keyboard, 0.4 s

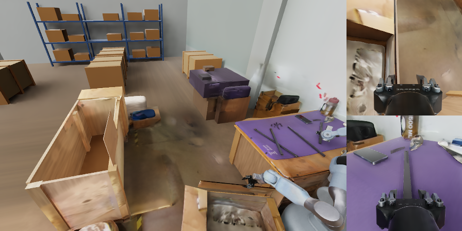R 1594 1078 1364, 55 49 68, 78 0 -63, 55. L 607 1236 876, -35 84 42, 17 -39 91, 56. Camera 1718, 0 53 85, 100 0 0

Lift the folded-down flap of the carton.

L> d9 r1 w70 k8 e1 j2 x1
